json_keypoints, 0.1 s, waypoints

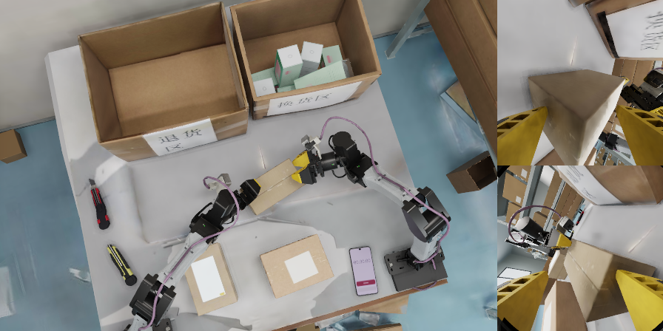R 385 -152 166, 7 96 -26, 54 -26 -80, 94. L 361 13 124, 37 -69 -62, 22 -58 78, 94. Camera 175 63 1568, 18 -5 -98, -27 -96 0
{"right": {"points": [376.7, -267.9, 198.0, 354.6, -137.6, 212.5, 415.9, -167.2, 120.5]}, "left": {"points": [316.2, 96.3, 198.5, 373.6, -20.0, 169.2, 348.5, 46.5, 79.5]}}

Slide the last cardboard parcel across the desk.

{"right": {"points": [370.1, -260.6, 199.7, 340.8, -132.1, 217.1, 404.3, -156.1, 125.0]}, "left": {"points": [314.8, 92.3, 220.1, 372.9, -25.9, 201.9, 354.3, 35.0, 106.8]}}
